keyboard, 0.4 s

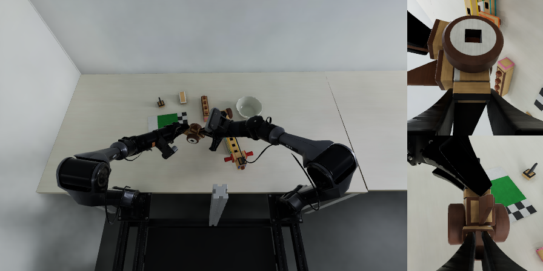R -1 741 426, -75 60 27, 29 -7 95, 5. L -85 757 448, 74 40 54, -51 86 6, 31. Camera 934, 0 88 48, 100 0 0

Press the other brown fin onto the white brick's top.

R> d1 w3 e1 x5 L> w1 x31
